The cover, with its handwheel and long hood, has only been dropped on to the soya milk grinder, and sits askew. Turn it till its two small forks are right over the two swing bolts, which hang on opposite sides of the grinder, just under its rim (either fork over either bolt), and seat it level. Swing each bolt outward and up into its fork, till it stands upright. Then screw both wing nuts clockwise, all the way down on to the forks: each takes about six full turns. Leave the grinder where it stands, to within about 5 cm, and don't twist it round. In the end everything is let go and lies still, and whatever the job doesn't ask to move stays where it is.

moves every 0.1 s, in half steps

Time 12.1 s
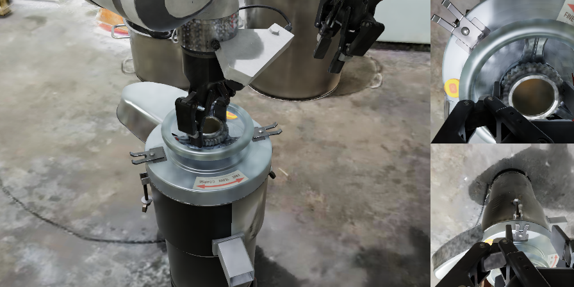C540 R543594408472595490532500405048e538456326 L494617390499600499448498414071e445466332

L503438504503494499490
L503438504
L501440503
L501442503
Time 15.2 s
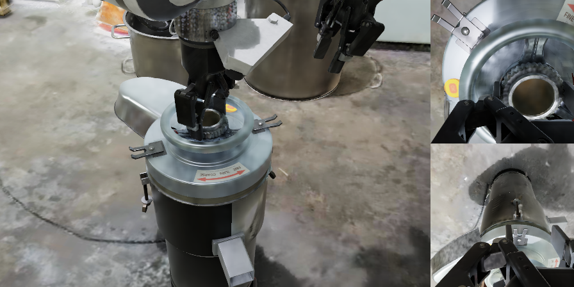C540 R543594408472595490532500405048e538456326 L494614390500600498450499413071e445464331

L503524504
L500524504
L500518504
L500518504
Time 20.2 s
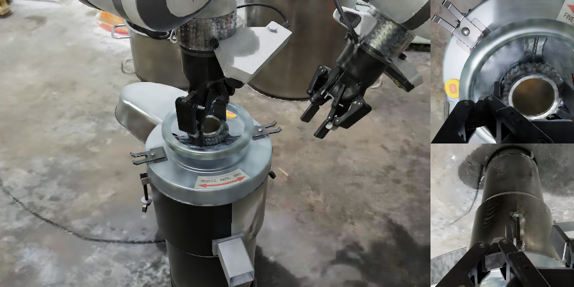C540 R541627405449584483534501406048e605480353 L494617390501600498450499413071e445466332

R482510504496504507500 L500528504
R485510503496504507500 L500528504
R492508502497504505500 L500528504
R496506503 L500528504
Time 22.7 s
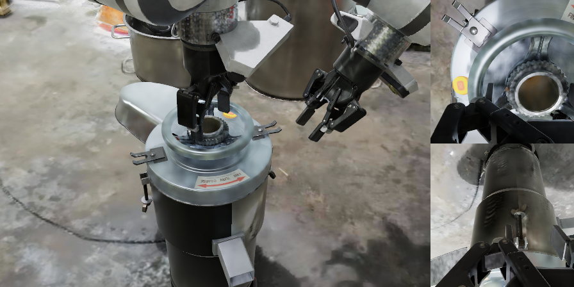C540 R539628405447582481532500405048e607483354 L495614393502600500450501413085e445465331

R482520499499500506500 L493464487
R481522501499500506500 L488458475494500503500
R478526502498502508500 L455478457491486500462
R477528504500502509500 L426500444489470496463
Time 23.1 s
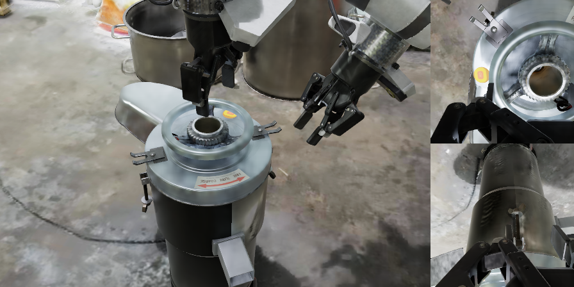C540 R538629403446582480533499406048e607484355 L496605395505600503453504412078e442460327

R476528507500502509500 L400522434487458491465
R476528510501502510500 L390534431489452487474
R476528514501502510500 L392536432492450486483
R476530514501502510500 L397534430494450485492
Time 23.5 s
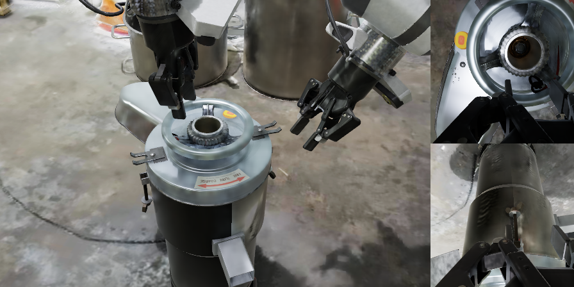C540 R536631402445580479533498406048e608486355 L483605392512599501476504403048e435456325

R475530516501502510500 L401530430494450485500
R475530516503500511500 L404526429494452485500
R475532516504500509500 L405524432494452485500
R476532514504500509500 L406522435494452485500
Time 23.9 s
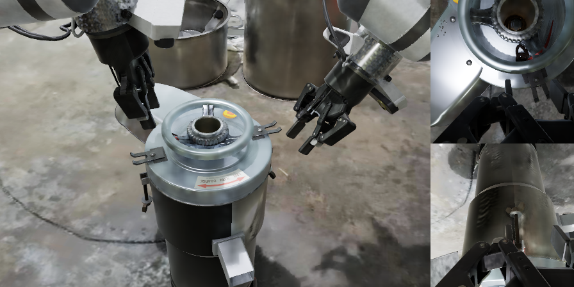C540 R534633401443579478532497405048e609489356 L470606387521598505502505400048e427453323

R476532514504500509500 L408526436495452484500
R476532514504500509500 L414530437493454483500
R476532514504502509500 L423550440496462477500
R476532514504502509500 L437568448497468471500
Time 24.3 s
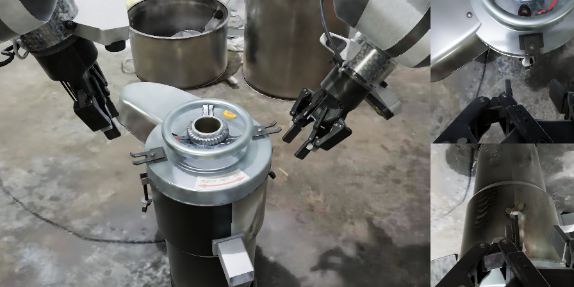C540 R533635400442578477533497406048e609491357 L455607382527596511524504403048e413454323

R477532517504502509500 L465594456501480464500
R477532517504502509500 L490612465503486456500
R479530518506502510500 L518606476503492456500
R480528516507500508500 L544608486506494455500
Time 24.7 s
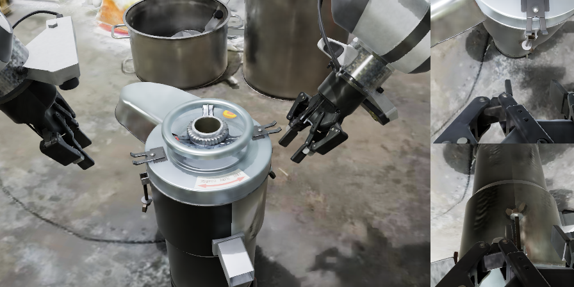C540 R531637400440577476533497406048e609494358 L445619377538591515531503405048e386468330

R480528516505502507500 L561604497508496456500
R481526517505502507500 L564600503509498459500
R483526518505502507500 L566592504507498463500
R483524518505502507500 L564580503506498469500
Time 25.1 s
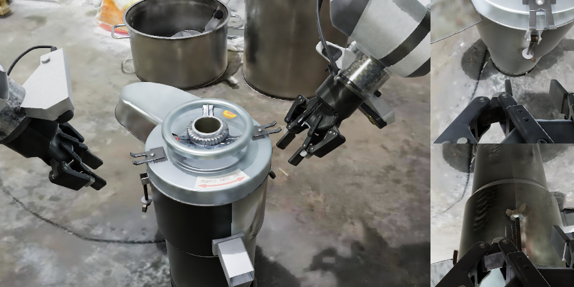C540 R530638400439576476533497406048e610496359 L449630378552583518531501405048e367490333

R483524518505502507500 L563566502505498475500
R483522518506502506500 L559554500504498480500
R484522516506502506500 L557544497502498483500
R486520517506500506500 L551538494501500485500
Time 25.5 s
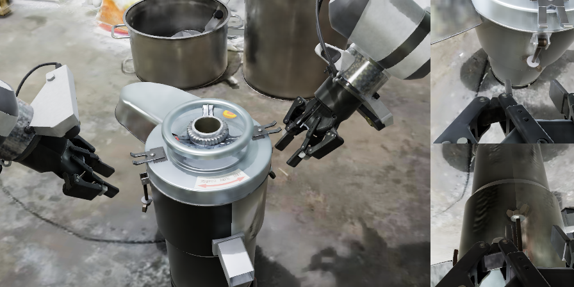C540 R529639399439575476533497406048e610497359 L452636380558579521532501405048e361504333

R486520517506500506500 L546534491500500487500
R488520518506502506500 L543532487501500489500
R486520517506502506500 L543532485500500488500
R488520514506502506500 L543530485500500488500
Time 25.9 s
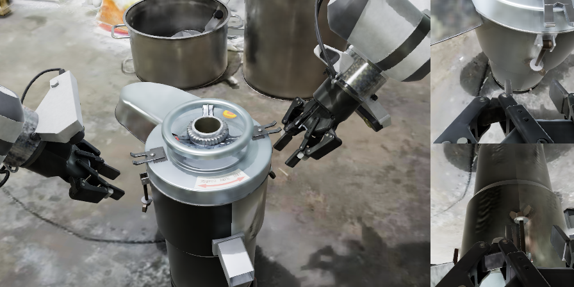C540 R529640400438575477533498406048e610498360 L454639381560577522532501405048e360509333

R490514510504502505500 L541526484500500488500
R493508508 L537520482500500491500
R495504509 L537516479499500493500
R496502507 L535514478499500493500
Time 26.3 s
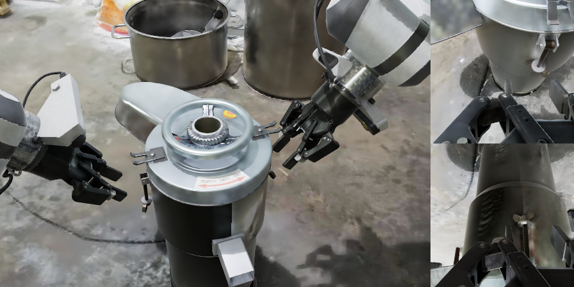C540 R528642401437575478533500405048e610500360 L455640382561576522533502406048e359512332

R497500505 L535514478498502495500
R496498503 L534514480498502495500
R497498501 L529512480498500495500
R497496501 L522510485
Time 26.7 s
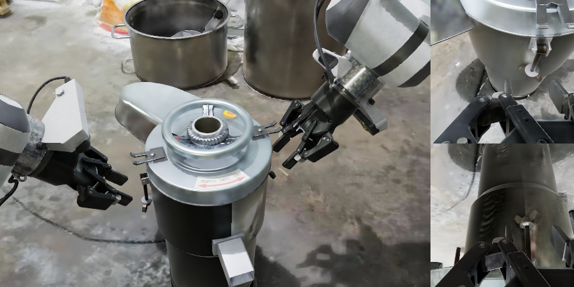C540 R528642402437575479533500405048e610501360 L458642380563575522532501405048e359515332

R497496501 L514506492
R497496501 L505500498
R497496501 L499498502
R498496499 L494496503
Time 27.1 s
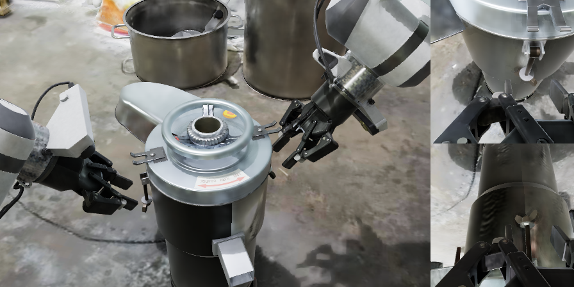C540 R528642402437574479532500405048e610501360 L460642379564574522532501405048e358517332

L494496503
L494496503
L495496502
L496496500
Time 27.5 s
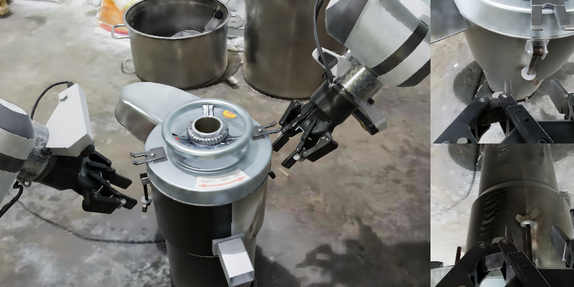C540 R527642402437574479532500405048e610501360 L459642379563574523533501406048e358517332

L498496499
L499496497
L502496496
L503498495
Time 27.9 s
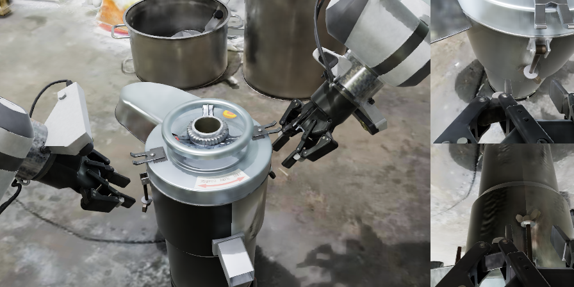C540 R528642402436574479532500405048e611501360 L458642380563574523533501406048e359516332

L505498496
L503498495
L502498496
hold
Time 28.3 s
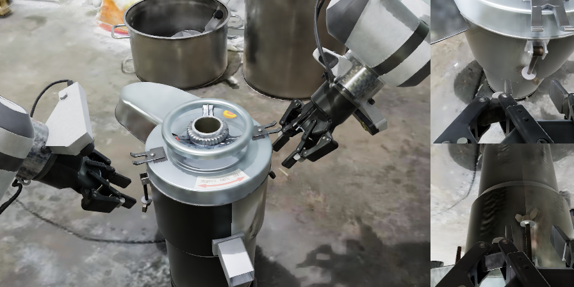C540 R528642402436574479532500405048e611501360 L459642379563575522532501405048e359516333

hold
hold
hold
R490512497 L511512501
R482522495 L520524504
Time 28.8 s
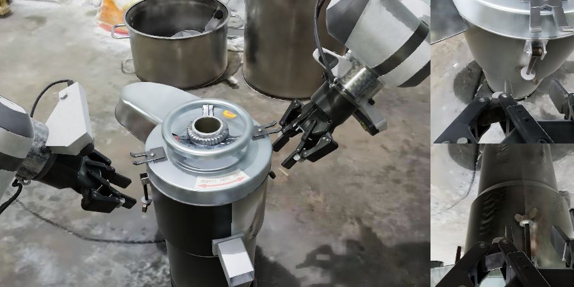C540 R527642401436574479532500405048e611501360 L459642379563574522532501405048e359516333

R477528492 L527532505
R474532493 L529538509
R478528495 L524538511
R483528498 L519538511
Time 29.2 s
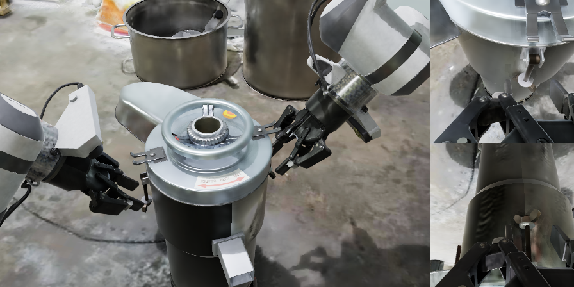C540 R524644400436573479532501405048e610504361 L463644379564574520530500405048e361518335

R486528501 L517536511
R487528502 L514536512
R487530502 L514536512
R491530504 L514536512
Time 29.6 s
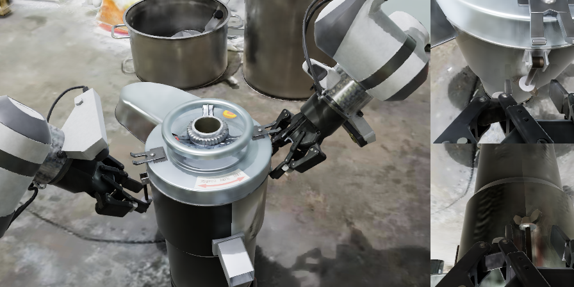C540 R522646399435573479531501405048e610505362 L464646380564574520530499405048e362520336

R493528505 L513534509
R496528507 L511532508
R499524506 L507528508
R501522507 L505524507
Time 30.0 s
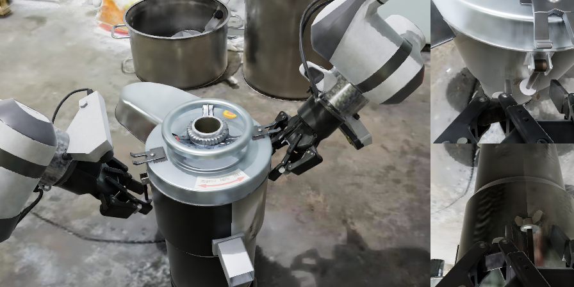C540 R521647398435573479531501405048e609507362 L466647380564574520530499405048e363522337

R503522506 L503522506
R503520506 L502522505
R503520506 L502522505
R502518505 L502520505
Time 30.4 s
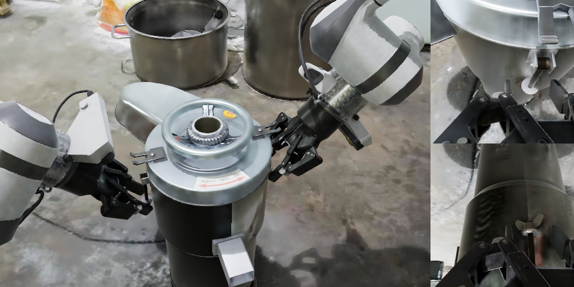C540 R521648399436574479532501405048e609507363 L465648381564574521532499405048e363523337

R500512504499498497466 L503516504502498501466
R501506503498498499466 L503508504502500501466
R502502501498500499469 L501502503502500501468
R501498498497500501479 L499498502502502501477
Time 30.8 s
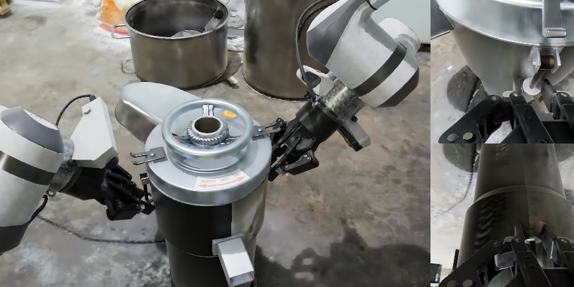C540 R521650399437574479532500405024e607508364 L466650381563574522533500406024e364526338

R500496500499500502487 L497496501502502501485
R498494499499500502494 L499496502500502500494
R498494499499500502494 L499496502500502500494
R498494499499500502494 L499496502500502500494
R498494499 L499496502
R498494499 L499496502
R498494499 L499496502
R498496499 L499496502
R498496499 L499496502
R498496499 L499496502
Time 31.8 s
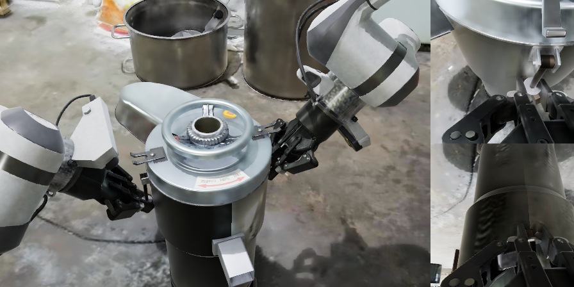C540 R521650399437574478532500405021e607508364 L466650381563575522532500405020e364526338

R498496499 L499496502
R498496499 L499496502
R498496499 L497496501
R498496499 L497496501
R498496499 L497496501
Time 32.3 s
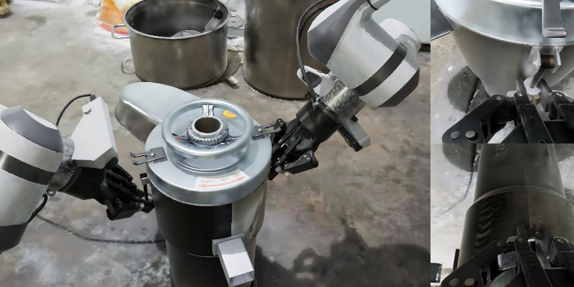C540 R521650399436574478532500405021e607508364 L466650381563574521532500405020e364525338

R498496499 L497496501
R498496499 L497496501
R498496499 L497496501
R498496499
R510496503 L490498497
R519498506 L481498494
R533492511 L469492490
R544488515 L455488487
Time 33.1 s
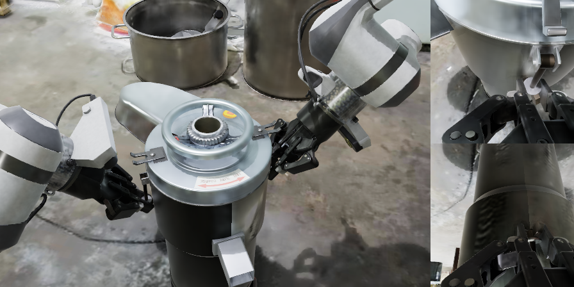C540 R522650400436573478532500405021e608509363 L466650381563575520531500405020e363525337

R557478520 L443478483
R565468522 L434468480
R567454523504500493490 L434454480500496504490
R565444522506498489490 L438444480501496507490
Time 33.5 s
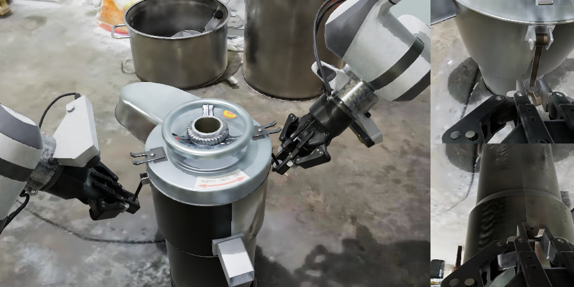C540 R528647402435573478531499405021e612506361 L459648378563575520531499405021e360519334

R554432518506498485490 L450432484500498509490
R544424515508498481490 L461424488499498511490
R529418509508498481490 L476420494496496511490
R516414504506498481490 L489416499496496511490
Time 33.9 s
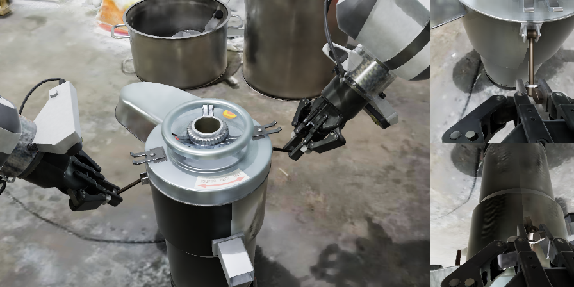C540 R533639404439576479533500405021e611497358 L453640376559578519531500405020e360507333

R500418500505500482490 L505418503496496511490
R487422495504502484490 L517422507497496510490
R477432492506502485490 L528432511497496510490
R469442490505502487490 L536442513498496508490
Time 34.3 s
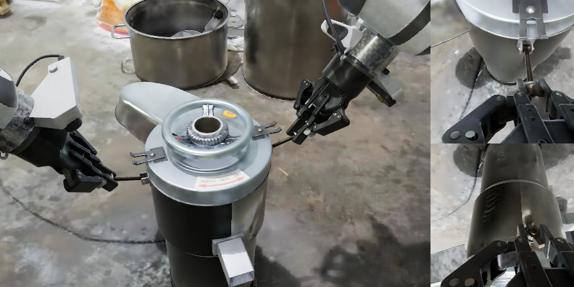C540 R533630403443580480534500406021e608487356 L453630377554582518531500405020e366494334

R466454488505502487490 L540452515499496506490
R464464487504504489490 L543460517498496504490
R469476490503504490490 L538472514
R475484491504504493490 L532480513
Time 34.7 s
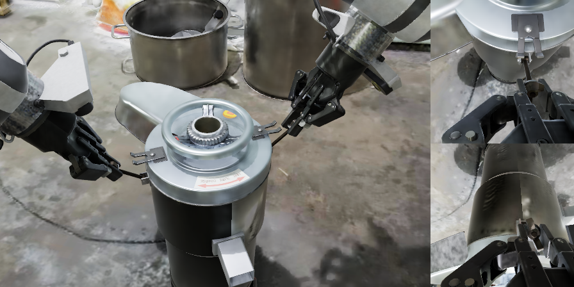C540 R531625403446582480534500406020e605482354 L456626377551585517531500405020e373486336

R479492493503504495490 L528488511
R482496495502504496490 L524492511
R484498496502504496490 L522494510500496496490
R485498494502504496490 L522494510500496496490
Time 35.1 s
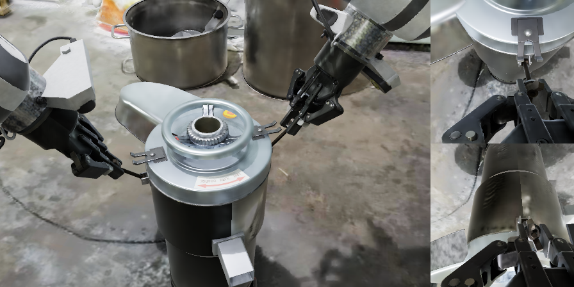C540 R530624402447583481534500406020e605481354 L456625378551585517531501405020e374485336

R487498495 L522494510500496496490
R487500495 L522494510500496496490
R487500495 L522494510500496496490
R489500496 L522494510500496496490
R489500496 L522494510500496496490
R494500499 L513496505500496496490
R498500499 L505498503500496496490
R500500500 L502500501500496496490
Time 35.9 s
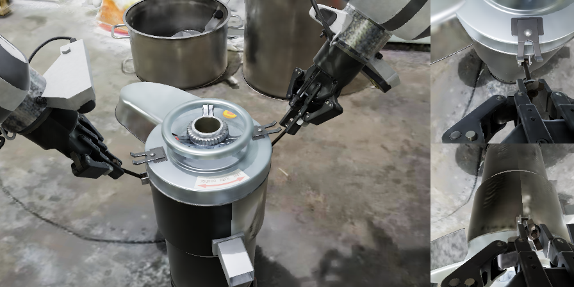C540 R530624402447583481534500406020e604480354 L456625378551585517531501405020e374485336

R502500501501504498514 L502500501500496496514
R502500501501504498510 L500498500500496496510
R508496502498504508510 L497492501504496484510
R517494507495502518500 L495488497507496474500
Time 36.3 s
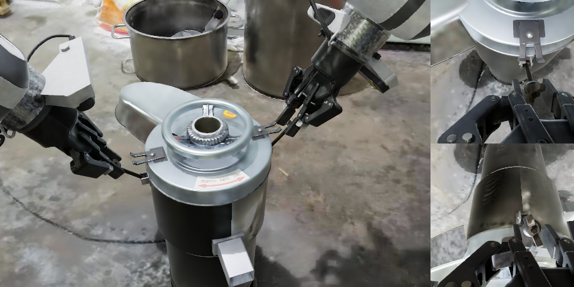C540 R528623401446582480533499406031e605480354 L456624378552584518531501405030e372486334

R526494512495502518500 L492486493506496476500
R529496518497502514500 L495490493504496480500
R522504519500502509500 L506494494504498484500
R512506516502502505500 L515498497504500489500
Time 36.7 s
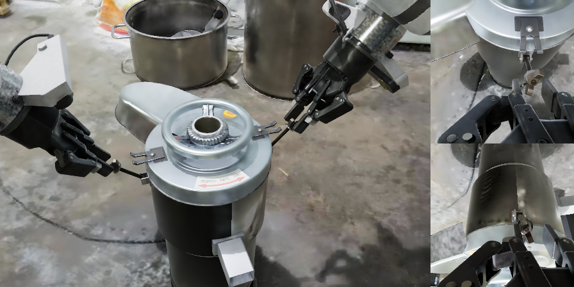C540 R532621401442578478533498406030e609481352 L453622377556580519532500405030e365487328

R503508515 L521500500503500490500
R501508514 L519502499502500492500
R504508514 L516504500502500492500
R506510515 L514506499502498492500
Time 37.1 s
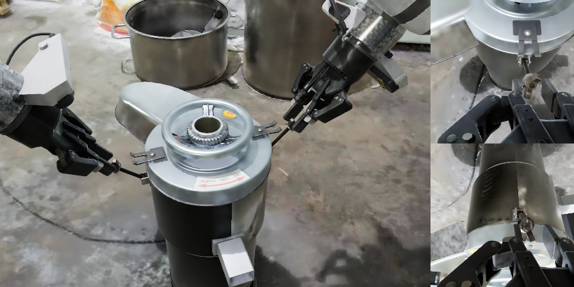C540 R531621402441578479533499406030e609481352 L454622377557580519532500405030e364488328

R507510513 L512506500502498492500
R508510511 L506506501501498494500
R508510507 L501504503
R505508503 L497504505
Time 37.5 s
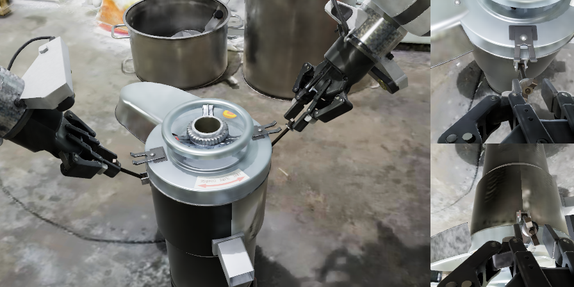C540 R532622403440577480532500405030e610482352 L456622377560577520532499405030e361491327

R502504501 L496504507
L497502505
L496502503
hold
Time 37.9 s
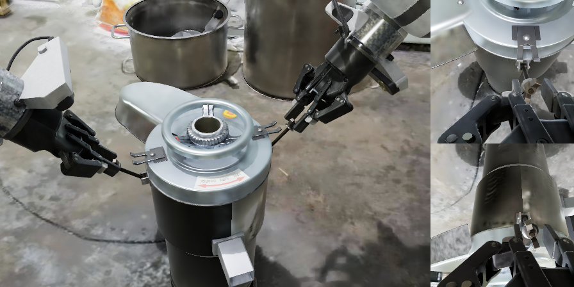C540 R532622403440577480532500405030e610483352 L455622377561577520532499405030e361492327

hold
hold
hold
hold
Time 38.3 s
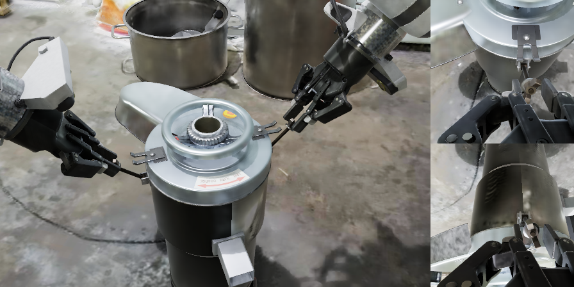C540 R532622403440577479533500405030e609483352 L455622377560577520532500405030e361492327

hold
hold
hold
hold
L494502499
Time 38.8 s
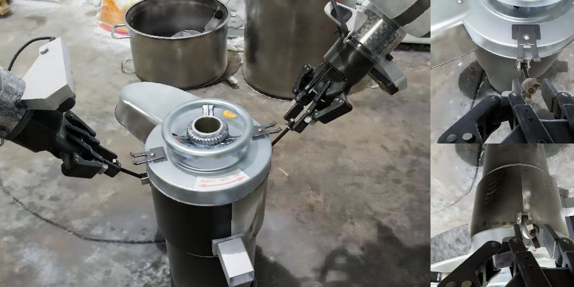C540 R532622403440577479533500405030e609483352 L455623377560577520532500405030e361492328

L492504498
L493504496
L496502498
R501500498500500500470 L498500499500500500470
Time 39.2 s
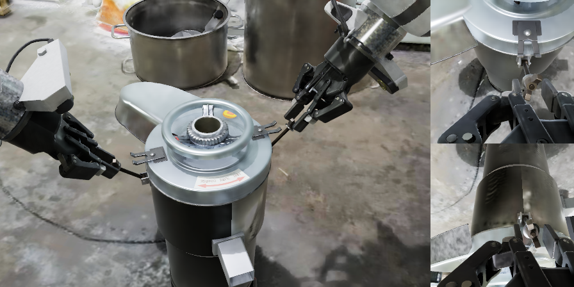C540 R532622404440578480533500405029e609482352 L454623377559578520533500405029e361492328

R502500496500500500470 L500498500500500500470
R500500496500500500473 L501498498500500500472
R499500497500500500482 L501498498500500500481
R500500500500500500486 L499498502500500500486
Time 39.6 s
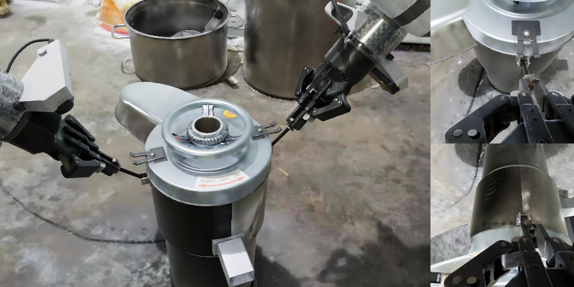C540 R532622403440578479533500405013e609482352 L454623377559578520532500405014e362491328

R500500500500500500486 L499498502500500500486
R500500500500500500486 L499498502500500500486
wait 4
R498498499502500496490 L502494501500500504490
R496496498504500493490 L505492503499500506490
R492492498505500487490 L509488505495500513490
R490490497505500482490 L511486506495498518490
R489488496507500479490 L515484506492498523490
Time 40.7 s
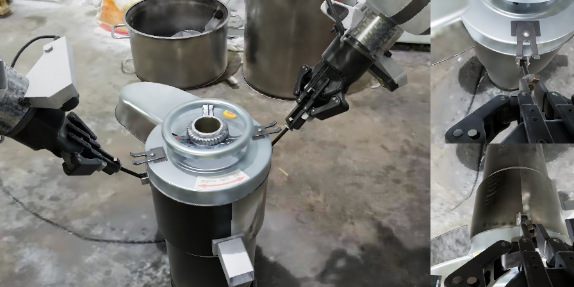C540 R532622403444581481532500405013e606479352 L455623377556581518531500405014e367487330

R487486495508500477490 L517482507492498523490
R485486494509500475490 L517482507492498523490
R482486495508500477490 L519482508492496523490
R482486495508500477490 L519484508491496520490
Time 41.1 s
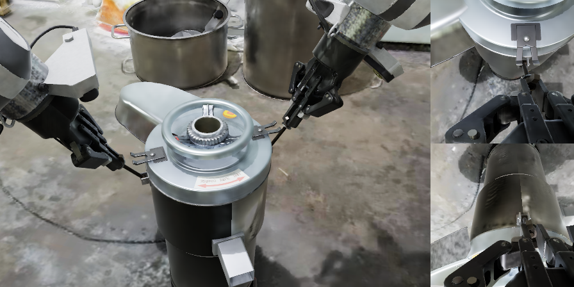C540 R530621403453587485532500405013e598473352 L457621378546587516531501405014e381477335

R482486495507498479490 L517484507492496519490
R482486495506498481490 L517486507493496517490
R482488495505498482490 L517488507491498516490
R482488495504498484490 L515490506491498513490
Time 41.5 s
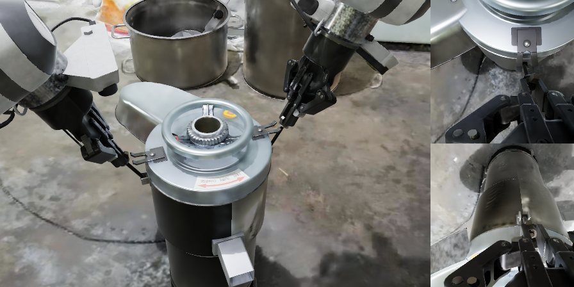C540 R529620402461591487532500405013e589469351 L458620378537592514531502405013e395470337

R485490494506498485490 L515490506491496513490
R485490494506498485490 L515490506492496511490
R485490494506500485490 L515490506492496510490
R485492494505500487490 L515492506491496509490
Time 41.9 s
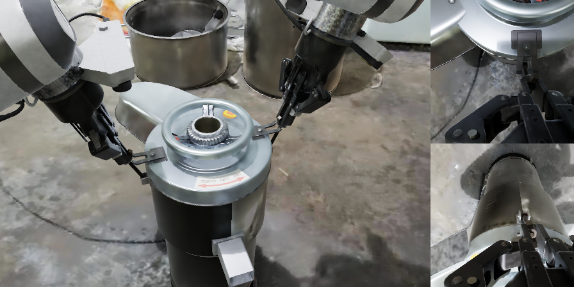C540 R528619402468594489532500405013e583466350 L459619379530595512531502405013e407465336

R485492494505498487490 L515492506492496507490
R485492494504498489490 L515492506492496507490
R485492494504498489490 L515492506492496507490
R485492494503498490490 L515494506493494505490
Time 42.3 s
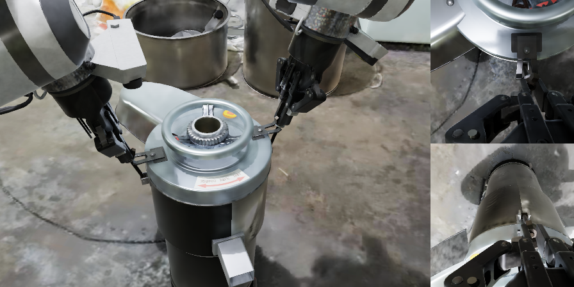C540 R527618401473596491532500405013e578464350 L460619379525596510530502405013e417461334

R485492494503498490490 L515494506493494505490
R487494495503498490490 L513494505493494505490
R487494495503498490490 L513496505493494505490
R487494495503498490490 L513496505493494505490
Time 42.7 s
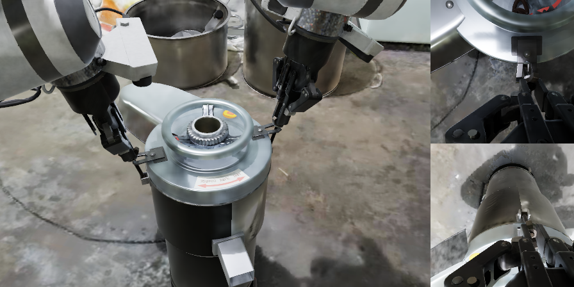C540 R526618401477597492532500405013e574463349 L462618379521597509530502405013e425459331

R485494494505498491490 L511496504494494506490
R485494494505498491490 L511496504494496506490
R485494494505498491490 L511498504493496505490
R485494494504498489490 L510498503493496505490
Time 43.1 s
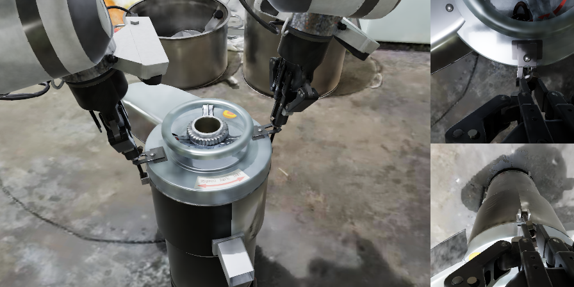C540 R525618401481598493532500405013e570462348 L463618380517598507531502405013e433458329

R485496494504500489490 L509498505493496505490
R485496494504500489490 L507500504494496506490
R485496494505498491490 L505500503493496508490
R485496494505498491490 L505500503493496508490
